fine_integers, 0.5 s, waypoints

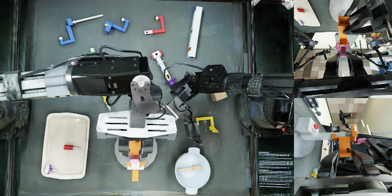R -74 -6 174, -70 71 1, 0 -1 100, 36. L -108 4 263, -70 4 -71, -2 -100 -4, 19. Camera -3 -2 699, 7 -5 -100, 0 -100 5
-7392,-589,17421,7345,-17536,-17768,3598,-10806,423,26255,-28695,133,11680,1914

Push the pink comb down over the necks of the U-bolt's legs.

-8586,-979,17187,7571,-17394,-17461,0,-11348,-49,27632,-28932,469,12327,0
